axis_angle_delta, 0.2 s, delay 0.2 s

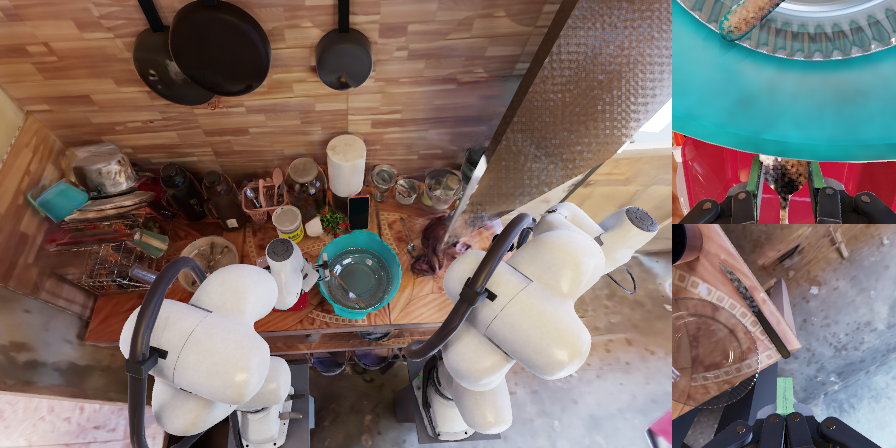R 252 -629 212, 0 0 -100, -52 -86 0, 0. L 335 162 79, 12 -2 -99, -99 -12 -12, 38. Camera -91 28 1210, 49 0 -87, -5 -100 -2

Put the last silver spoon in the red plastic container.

left position: 0.1 -0.1 -0.1; rotation: -0.39 0.65 0.65 0.3; gripper: 0.0
